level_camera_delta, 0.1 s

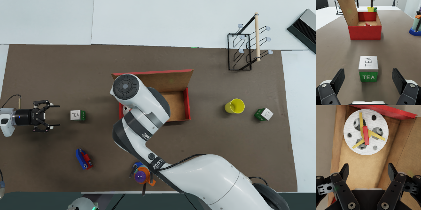R -62 732 116, 2 100 3, -30 -2 95, 75. L -458 786 62, 92 37 9, 9 2 -100, 88. Camera 882, 2 99 15, 100 -2 0

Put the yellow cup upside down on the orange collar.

R541492489496511502513 L507460487498502496499
